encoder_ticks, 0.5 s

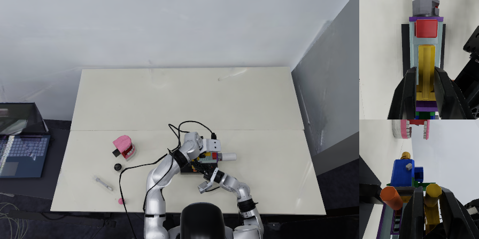R joints -16 -20 10 -7 -60 -43 16, 292 8 136, 50 86 -8, 0 9 100, 15. L joints -108 20 -88 38 -45 44 -65, 331 -36 140, -1 -31 -95, -100 2 0, 17. Camera -9 57 1138, 45 0 -89, -2 -100 -1
1863,1817,2159,1966,1371,1563,2229,15,820,2271,1043,2482,1535,2550,1310,17

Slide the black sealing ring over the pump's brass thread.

1864,1801,2151,1967,1386,1556,2227,21,807,2274,1043,2486,1536,2551,1295,23
